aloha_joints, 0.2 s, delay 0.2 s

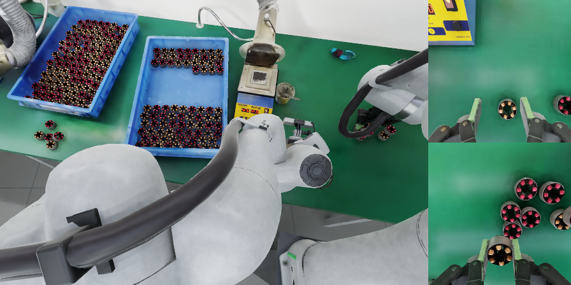R joints 8 15 -25 -135 12 149 -25, 489 -467 79, 1 -1 -100, 2 -100 1, 35. L joints 66 -34 -128 -131 4 164 -73, 335 -179 76, 48 0 -88, 2 -100 1, 58. Camera -2 -3 831, 40 8 -91, 19 -98 0
[1.149, -0.587, -2.238, -2.292, 0.074, 2.856, -1.282, 0.64, 0.137, 0.255, -0.431, -2.360, 0.204, 2.604, -0.445, 0.38]

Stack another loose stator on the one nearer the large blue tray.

[1.032, -0.383, -2.011, -2.507, 0.173, 2.901, -1.190, 0.61, 0.243, 0.025, -0.444, -2.578, 0.015, 2.601, -0.194, 0.00]
